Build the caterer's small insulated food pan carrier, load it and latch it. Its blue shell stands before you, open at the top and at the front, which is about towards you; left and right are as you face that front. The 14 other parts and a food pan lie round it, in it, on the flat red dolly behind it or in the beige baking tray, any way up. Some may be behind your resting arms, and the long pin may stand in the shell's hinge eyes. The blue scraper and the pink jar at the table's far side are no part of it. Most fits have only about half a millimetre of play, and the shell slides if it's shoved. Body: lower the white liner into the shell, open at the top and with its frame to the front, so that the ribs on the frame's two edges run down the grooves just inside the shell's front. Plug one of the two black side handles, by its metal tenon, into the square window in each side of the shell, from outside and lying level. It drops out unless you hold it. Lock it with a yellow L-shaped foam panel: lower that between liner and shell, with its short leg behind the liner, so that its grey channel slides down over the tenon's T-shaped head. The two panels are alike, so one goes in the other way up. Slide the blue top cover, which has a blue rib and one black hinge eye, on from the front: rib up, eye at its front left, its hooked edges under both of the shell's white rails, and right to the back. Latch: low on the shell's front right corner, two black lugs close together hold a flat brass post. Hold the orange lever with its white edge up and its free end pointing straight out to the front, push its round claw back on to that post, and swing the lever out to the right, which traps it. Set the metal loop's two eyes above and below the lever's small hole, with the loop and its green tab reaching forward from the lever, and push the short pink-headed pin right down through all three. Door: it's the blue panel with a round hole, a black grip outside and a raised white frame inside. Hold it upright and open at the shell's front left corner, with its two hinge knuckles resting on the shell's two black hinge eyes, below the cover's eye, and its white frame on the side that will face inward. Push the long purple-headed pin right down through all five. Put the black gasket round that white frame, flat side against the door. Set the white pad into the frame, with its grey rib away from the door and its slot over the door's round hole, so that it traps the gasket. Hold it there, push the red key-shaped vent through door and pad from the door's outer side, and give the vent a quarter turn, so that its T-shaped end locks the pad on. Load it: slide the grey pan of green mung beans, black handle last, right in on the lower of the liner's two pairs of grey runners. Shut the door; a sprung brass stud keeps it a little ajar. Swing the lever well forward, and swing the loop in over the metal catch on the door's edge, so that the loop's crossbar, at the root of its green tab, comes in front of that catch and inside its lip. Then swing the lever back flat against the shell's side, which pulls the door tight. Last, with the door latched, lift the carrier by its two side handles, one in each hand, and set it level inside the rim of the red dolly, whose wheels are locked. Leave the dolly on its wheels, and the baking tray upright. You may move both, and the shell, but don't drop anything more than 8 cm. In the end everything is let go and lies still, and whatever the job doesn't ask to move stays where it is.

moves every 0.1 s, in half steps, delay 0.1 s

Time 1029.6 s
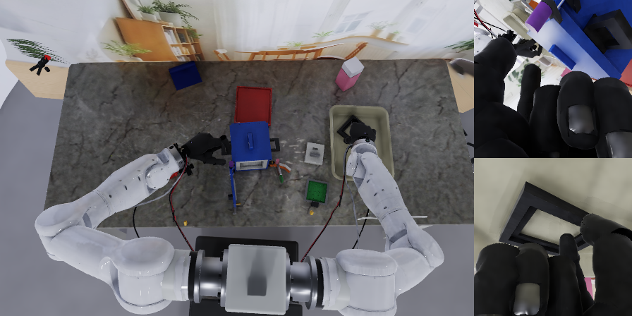C570 R608811384464586535430500429014e615739268 L492774350588523458543499590020e394720281

R498516500
R500516500
R500516500
R500512500
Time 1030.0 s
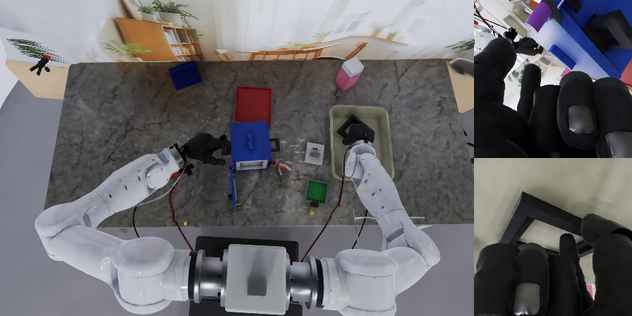C570 R608814384464586535430500429014e614740269 L492774350588523458543499590020e394720281

R500506500
hold
hold
hold
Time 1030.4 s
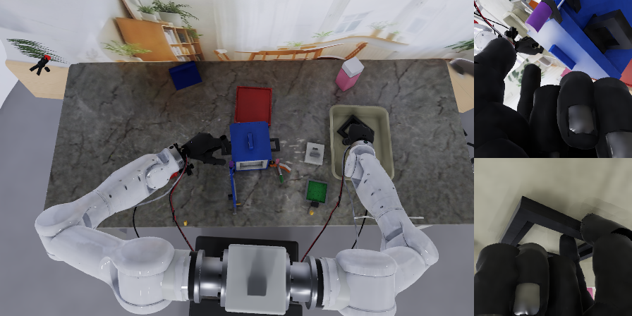C570 R608815384464586535430500429014e613740269 L492774350588523458543499590020e394720281

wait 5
R498502498500500500487
R498502498500500500487
R500500498500500500495
R500500498500500500495
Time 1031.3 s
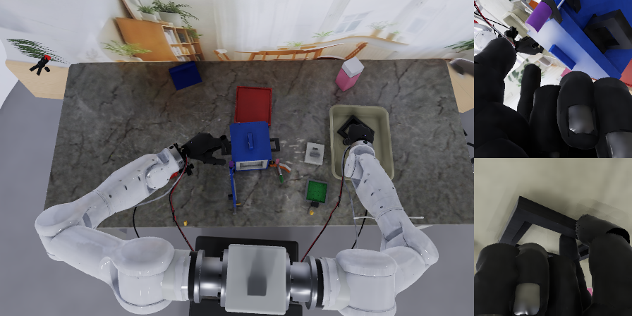C570 R608815384464586535430500428009e614740269 L492774350588523458543499590020e394720280

R500500498500500500495
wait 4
R500476492 L487518483496488496478
R501452482 L472536463494476490478
R501446488 L474544455492480492500
R485450481504496506495 L478544455490480490500
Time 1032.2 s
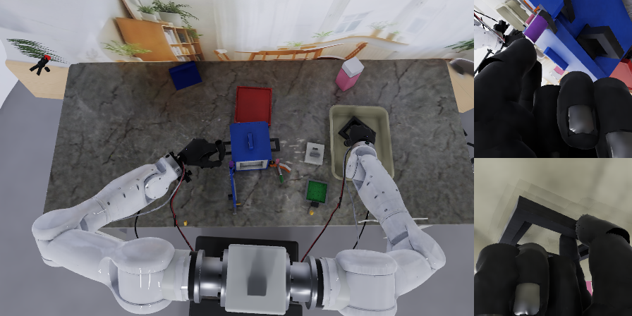C570 R608810381464587535430499429009e617738266 L489777347593519468533499594000e393720277

R468450469505490512495 L478542457491476488500
R477460473502492508495 L482542461490482492500
R473464471503490512495 L498538466492482492500
R458464464505486518495 L511536473492478490500
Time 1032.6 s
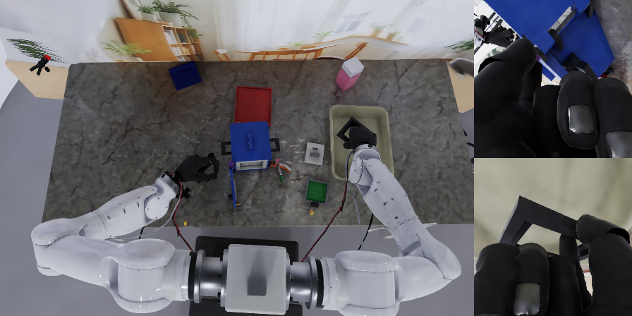C570 R603802375456583534434495425009e622733259 L485785340598511481519502598000e392721272

R454462460507486518495 L520542465489478488500
R454464458503488520495 L526540467491476486500
R454464458501488524495 L530546466489476487500
R466470470501490520495 L527538471492482490500
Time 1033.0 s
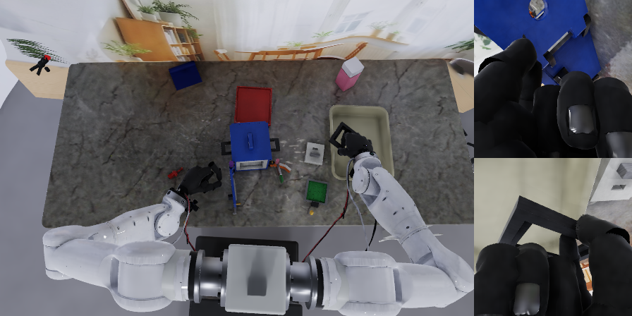C570 R593796366441574530442487419009e627727252 L489792335600502498502506600000e395728270

R466470468499492522495 L519524481494490494500
R458464464497492530495 L516514491496494496500
R471474475499494520495 L510508496
R473476475499496520495 L510504498
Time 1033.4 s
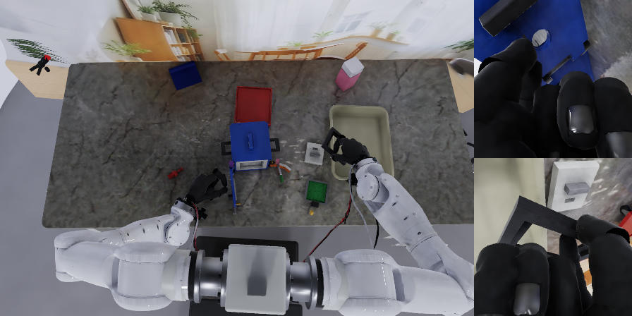C570 R585790359426563525451475417009e630722248 L492796332600498505495509599000e399734268

R460468466497494530495 L512504501
R473476475499494520495 L510502502
R475478475499496520495 L508502502
R460468466497494530495 L508502502
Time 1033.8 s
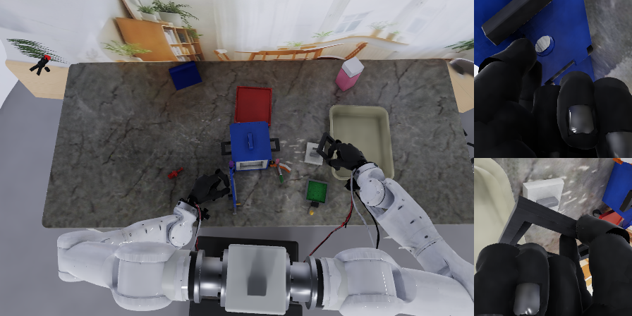C570 R578786353416549521459465416009e631718245 L494796332600498505495509599000e400735268

R473478475499496518495 L508500502
R475480475499496520495
R460468466495494530495
R473480477497496518495
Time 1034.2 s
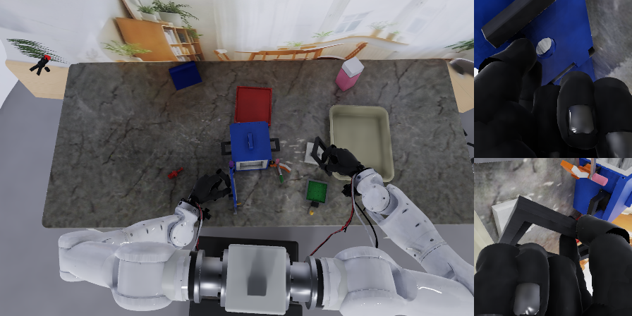C570 R571781346407533517469456416009e632715242 L495796332600498506495509599000e400735269

R471478475499494520495e497500486
R460468466498494532495
R473480475497496520495
R471480475497496520495
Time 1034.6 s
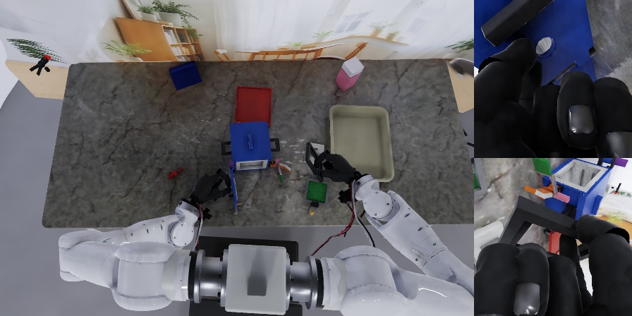C570 R565777340402516512481449416009e632714240 L495796332600498506495510599000e400735269

R458468468498494532495
R471480475499496520495
R471488479495498516495
R459484474489498525495
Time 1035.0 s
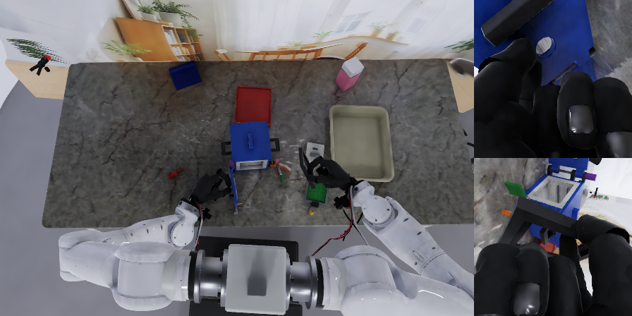C570 R558773334400501509492444417009e632715238 L496796332600498506495510599000e400735269

R445496475479502527495
R443508483473506521495
R441510489471508519495
R442510493471508517495
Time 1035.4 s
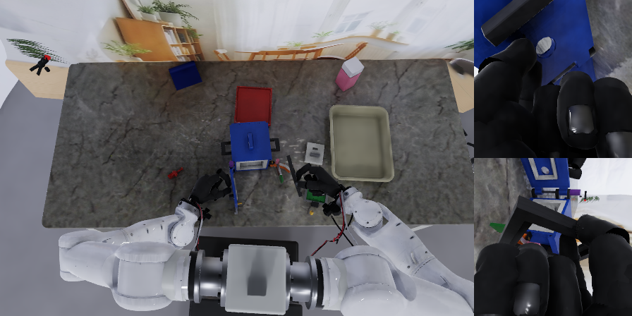C570 R548774329402487513500430429009e629720236 L496796332600498506495510599000e400735269

R440512493471506517495
R442512495471508517495
R442512495471508517495
R442512493471508517495
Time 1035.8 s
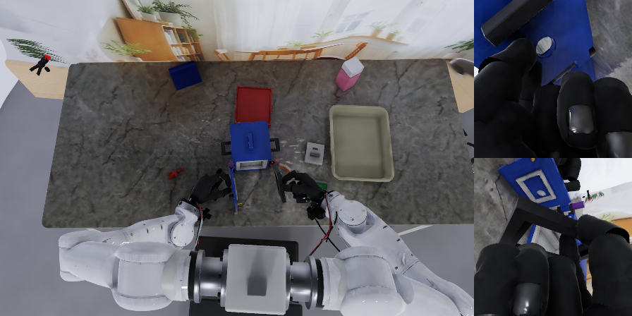C570 R537779327405479523505415447009e624728234 L496796332600498506495510599000e400735269

R442512495469508518495
R442514495469508516495
R440516501471508511495
R438518507468506508495
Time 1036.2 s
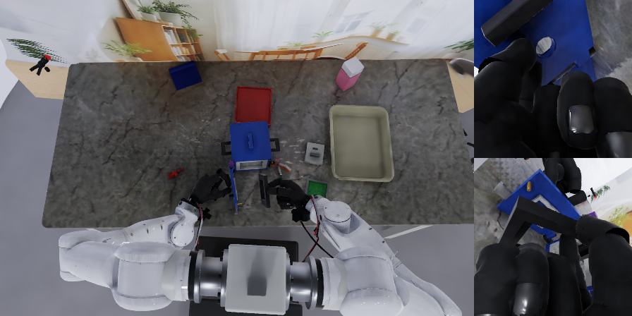C570 R525783325409477534513406469009e617737234 L496796332600498506495510599000e400735269

R443520521474502499495
R453518530482500491495
R463512530486500491495
R471508527490498492495
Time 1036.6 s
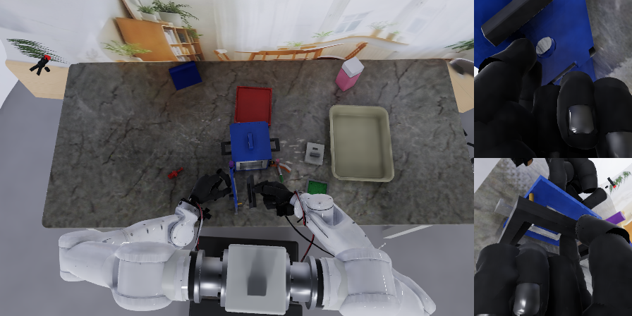C570 R515789327409487539510401488009e608747238 L496796332600498506495510599000e400735269

R477508525492498492495
R481506523494500494495
R483502519496500496495
R487504515496500496495
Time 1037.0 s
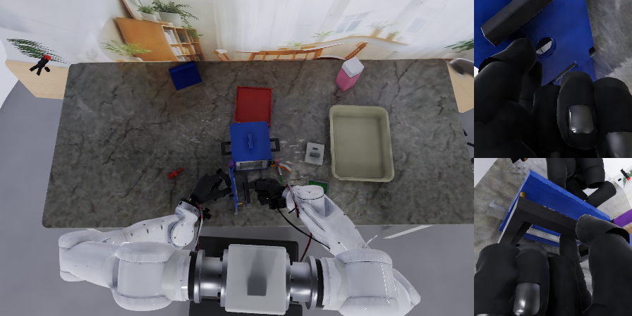C570 R510791330408494539505400496009e602751244 L496796332600498506495510599000e400735269

R489502515498500496495e502502532
R489502515498500496495e508498536
R493506514498498494495
R493504512496498494495
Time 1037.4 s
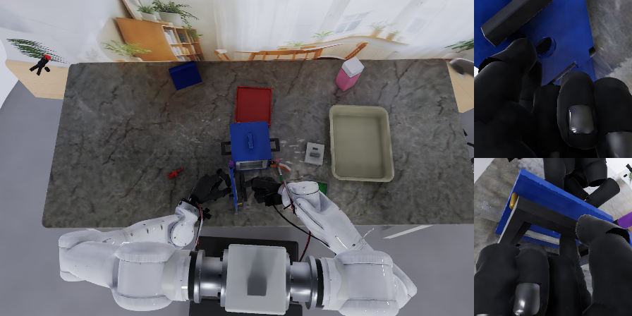C570 R508792332408498539502400499009e601752248 L496796332600498506495510599000e400735269

R494500510
R498496508e509496514
R502498506e511494512
R502500506
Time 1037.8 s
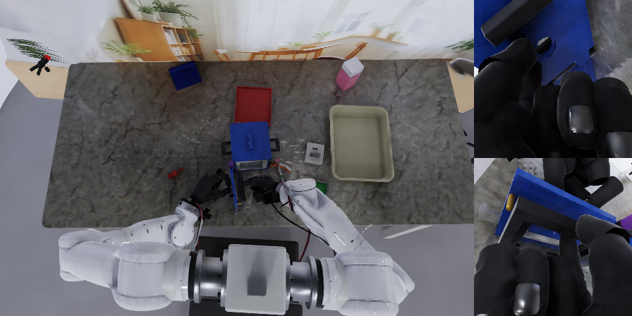C570 R507793332408500538501400501009e601753251 L496796332600498506495510599000e400735269

R500498506
R502498506
R502498504
hold
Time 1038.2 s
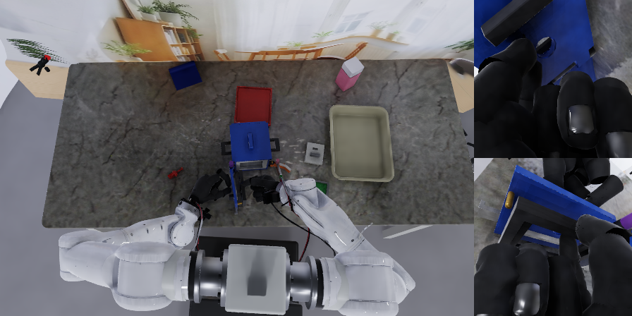C570 R507793333408500538500400501009e601752252 L496796332600498506495510599000e400735269

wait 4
R490500502502494496495
R480500503502488492495
R476500501500488494495
R478498501500492496495e510490544
R484500499e518486539
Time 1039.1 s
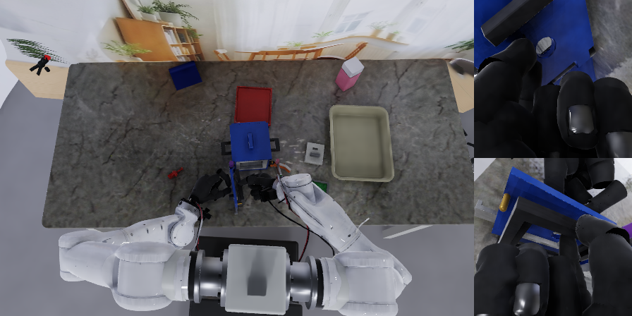C570 R504792333405503533497400500009e600753256 L496796332600498506495510599000e400735269

R492502498
R496506494
R498508492
R500508492e519486517
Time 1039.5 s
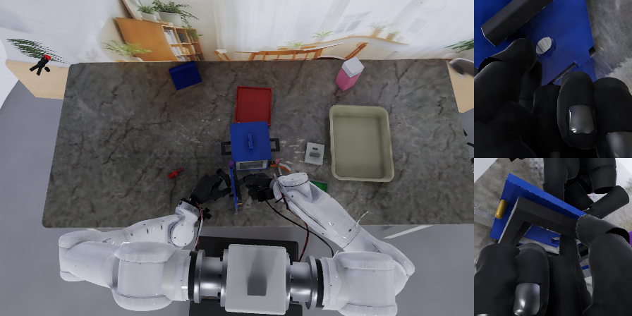C570 R502792333405504531496400500009e602751260 L496796332600498506495510599000e400735269

R500510490e521482519
R500508492500500502495
R500506496498504506495
R500506496496506508495
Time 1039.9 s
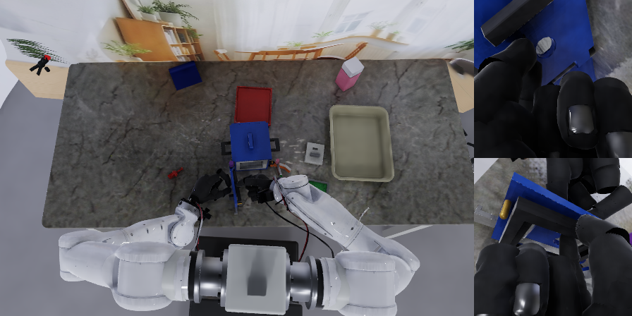C570 R502793333405502533497400500009e605749262 L495796332600498506495510599000e400735269

R498504494496506508495
R496502496e506496504
R494498498e504494510
R494500498
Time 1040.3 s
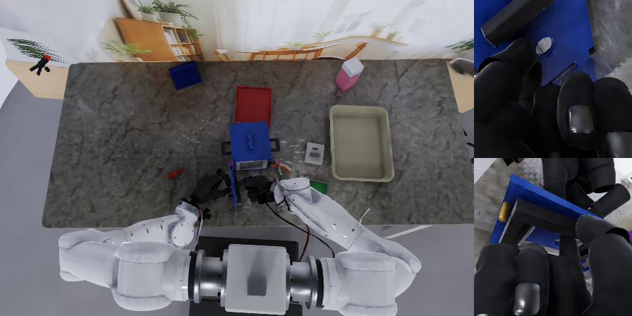C570 R502794333407499536502400501009e606749261 L495796332600498506494510599000e400735269

R496500498
R496500498
R496500498
R496500498
R496500498
R496500498
R496500498
R496500498
R496500498
R496500498
R496500498
R496500498
R496498498498504502495
R496498498496510504495
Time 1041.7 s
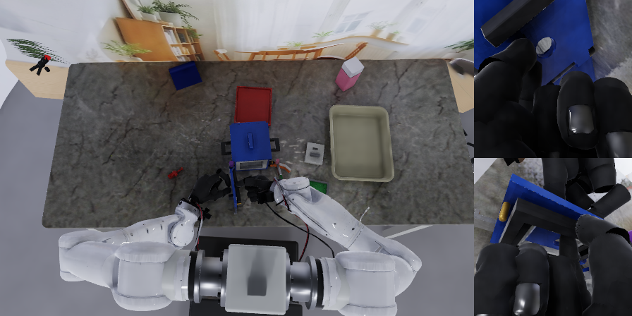C570 R502794333407499536501400502009e606749261 L495796332600498506494509599000e400735269

R496498498498506502495
R496498498
R498498498
R498498498
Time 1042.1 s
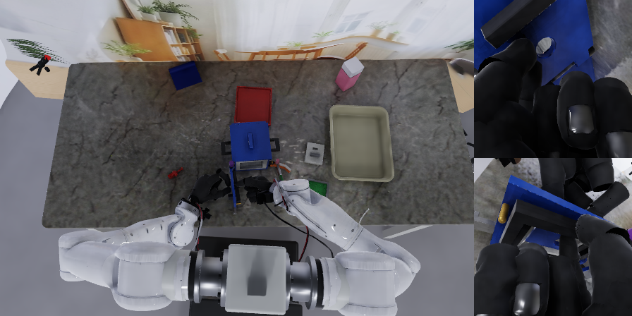C570 R502794333408499539502400503009e605749260 L495796332600498506494509599000e400735269

R496498498
R496498498
R498498498
R498498498
R496498498
R498498498
R498498498
R498498498
R498498498
R502498498
R508498500
R510498500
R512500499
R512500499
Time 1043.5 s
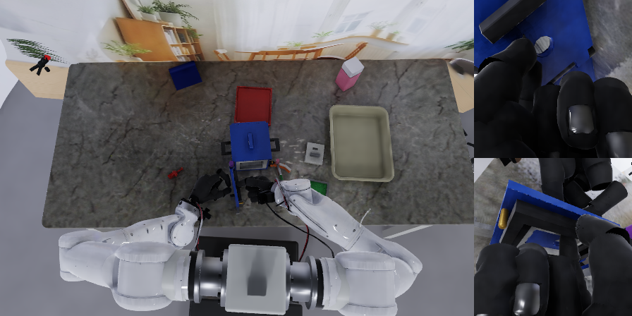C570 R503793333408499539502400503009e606748260 L495796332600498506495510599000e400735269

R510500500
R504500500
hold
hold
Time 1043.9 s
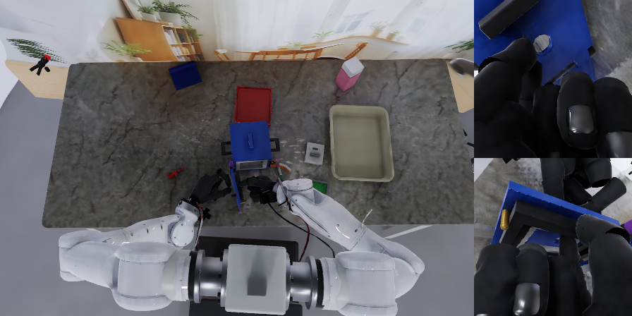C570 R504794333408499539502400502009e607748260 L496796332600498506495510599000e400735269

hold
R498494504498494494495
R494490508497488486495
R490490508502492490495
R486492507
R492500500e505492518
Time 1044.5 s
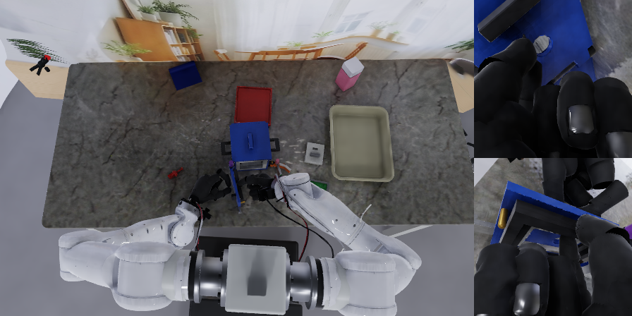C570 R503793333406505534496400504009e606748263 L496796332600498506495510599000e400735269

R494500500e509488520
R500504500
R502506498
R504508496
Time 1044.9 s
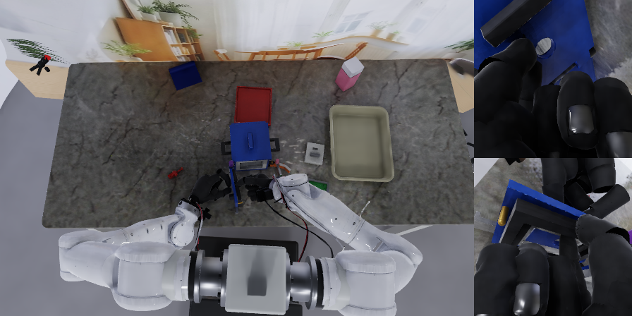C570 R502793333406504534497400503009e607747265 L496796332600498506495510599000e400735269

R504508496498502500495
R502506496498504504495
R502506498498506506495e508496496
R502506498498506506495e508496496
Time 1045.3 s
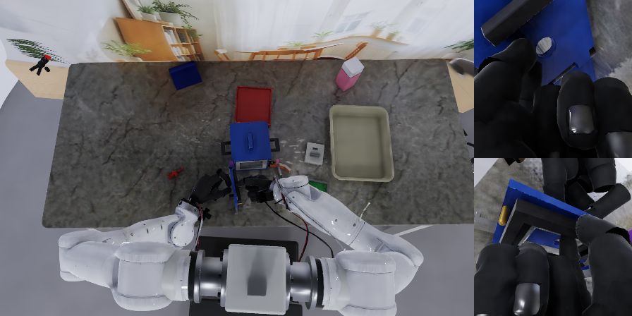C570 R502793333407502536499400503009e607747264 L496796332600498506495510599000e400735269

R500504498498506506495
R498502500
R496498502
R496498502
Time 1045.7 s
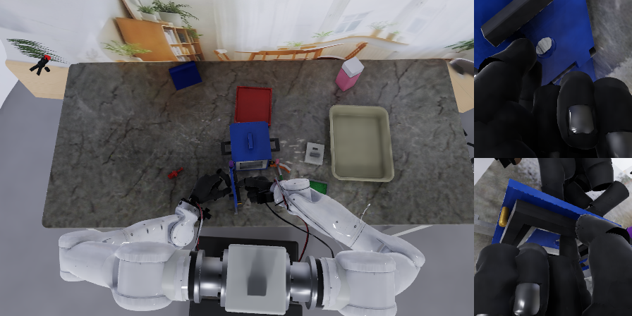C570 R502794333408500539502400504009e608747264 L495796332600498506494509599000e400735269

hold
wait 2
R502500502500500500514
R502500502500500500514
R504500502500500500508
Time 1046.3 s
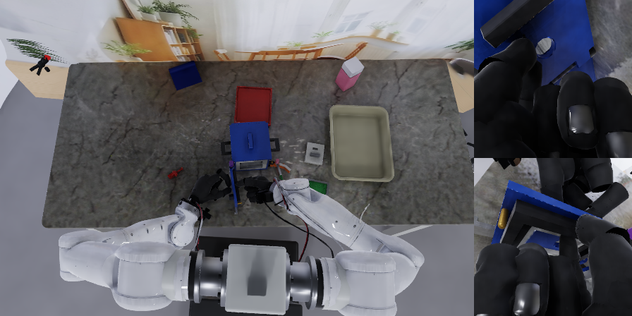C570 R502793333408499539503400505012e607747264 L495796332600498506495510599000e400735269

R506502502
R506502502
R504502502
R504502500
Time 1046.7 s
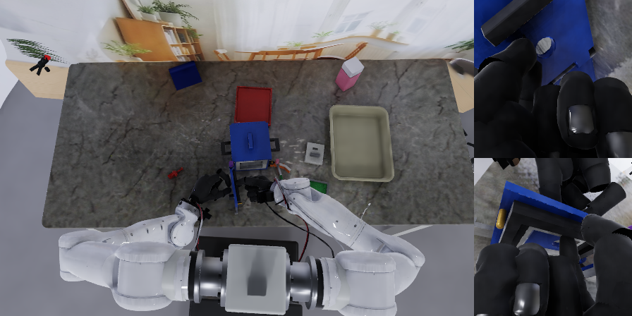C570 R502793333408499539503400504015e608747264 L495796332600498506495510599000e400735269

R504504500
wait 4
R502500500
R504500500
R506500502
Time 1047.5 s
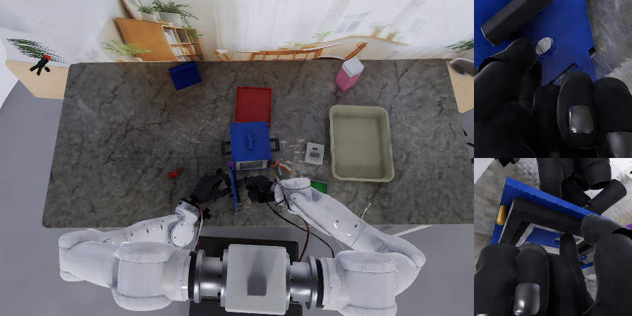C570 R503793333408500539502400504015e608746264 L495796332600498506495510599000e400735269

R506500502
R518500505
R526500507
R522500507
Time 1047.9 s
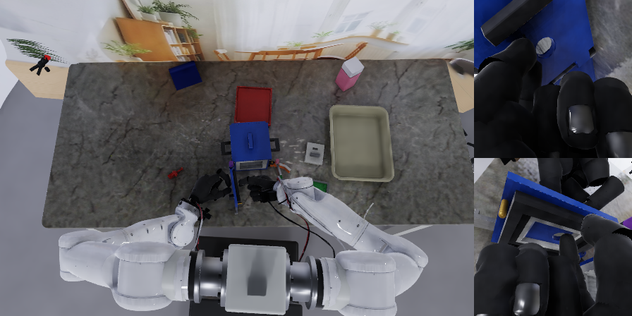C570 R505793334408499539503400504015e609745263 L495796332600498506495510599000e400735269

R516500505
R516500505
R518500505
R516500505
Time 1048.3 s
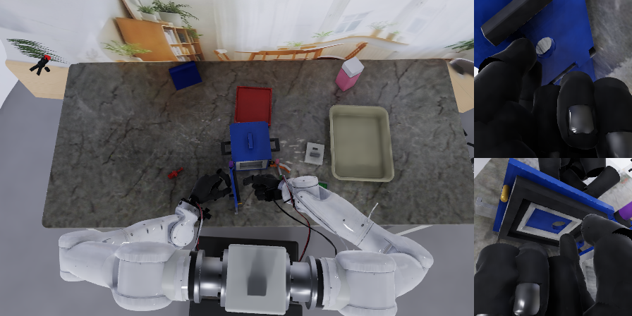C570 R509794335408499539503400505015e612744263 L495796332600498506495510599000e400735269

R514498505
R516498505
R516498505
R508500504
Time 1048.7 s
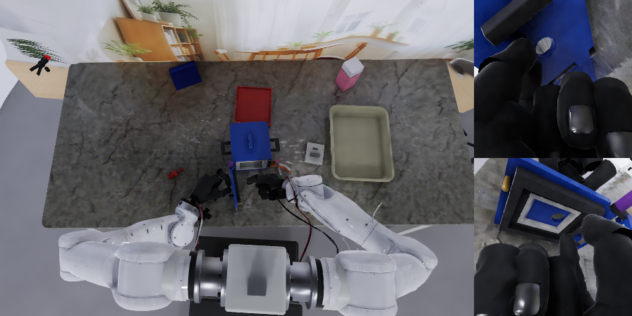C570 R512794335408499539503400505015e613742263 L495796332600498506495510599000e400735269

hold
hold
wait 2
L472484501
L446470501
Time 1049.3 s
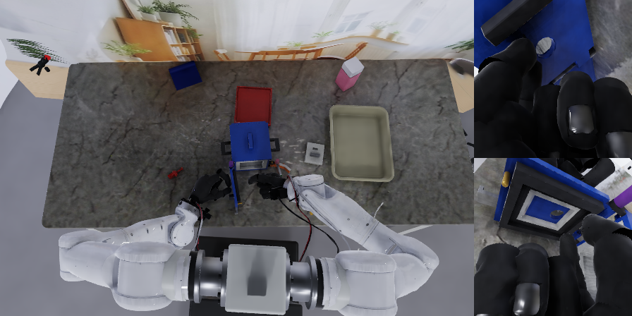C570 R513794336408500540502400504015e614742263 L495796332600498505495510599000e400735269

L458480502
L486494501
hold
hold
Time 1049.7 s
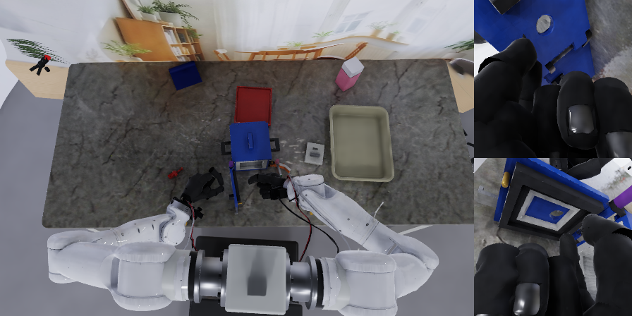C570 R513794336408499539502400504015e614742263 L489792332600498505495509599000e396730268

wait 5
R512496497508496498508 L472508507500490506526
R524492495518490495508 L445516513499482512526
R530490491520490493500 L433520513499480514515
R526492493518490493500 L433518515499480514500
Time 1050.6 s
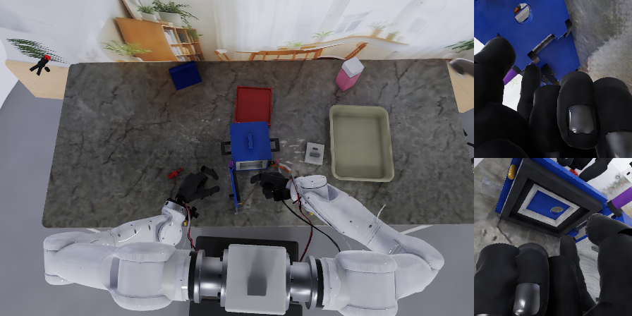C570 R516792335407498535500400496021e616739262 L482794334599503514486509599021e395728266

R522494495516488491500 L433518515499480514500
R522494499516490491500 L435516515499482514500
R522492501518488491500 L435518515499482514500
R520496501515484489500 L431518515499480516500
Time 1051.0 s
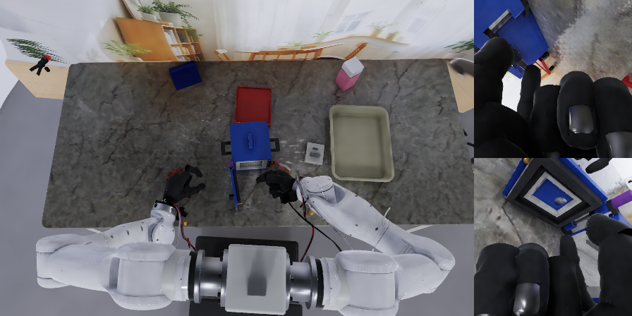C570 R520791335404500528495401484022e621735262 L468798337595513528471508595022e392725265

R520496505515484487500 L431518515499480516500
R522496507515486487500 L433518515499480514500
R522498505513486489500 L431518515499480514500
R518496505513486489500 L433518515499480516500
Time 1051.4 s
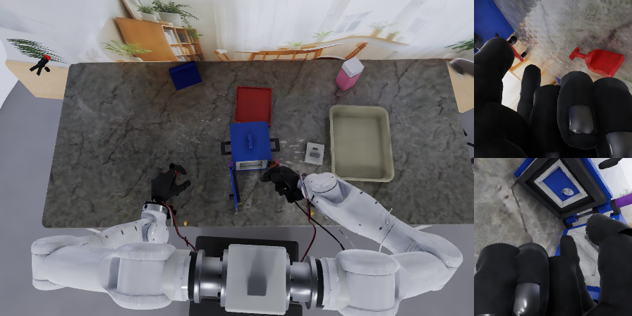C570 R524791335402506517489405472022e623731263 L454801341588523541457506590022e391722264

R520498507515486489500 L433518515499480516500
R520498507515486489500 L433518515499482514500
R520498507513486487500 L433518515499482514500
R522496507517484487500 L460510510500488510500e501504488
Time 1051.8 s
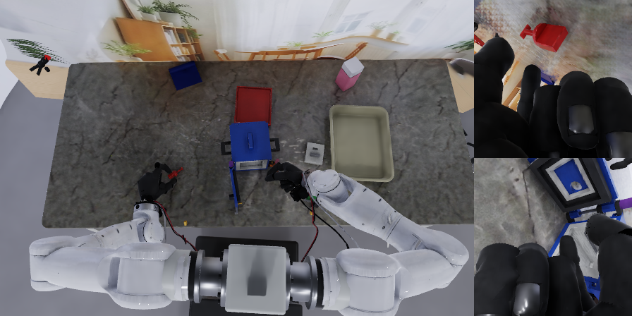C570 R528790337401513507486409461022e625727265 L440805344579532553444502583022e391722263

R526496509521480485500 L488502503e501504488
R528498509521480483500
R531496511521480483500
R530496509521478483500
